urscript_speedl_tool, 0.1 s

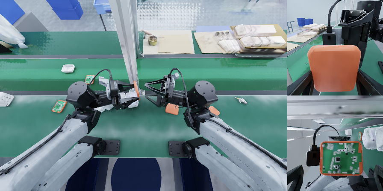R 17 333 173, -96 1 26, 1 100 0, 98. L -43 341 175, 97 2 26, 26 -2 -96, 61. Camera 554, -1 91 42, 100 1 0

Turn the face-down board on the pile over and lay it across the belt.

speedl(in_tool([0.005, 0.001, 0.001, 0.00, 0.00, 0.00]), a=5) # right
rq_move(0) # right
speedl(in_tool([0.000, 0.000, 0.000, 0.00, 0.00, 0.00]), a=5) # left
rq_move(132) # left
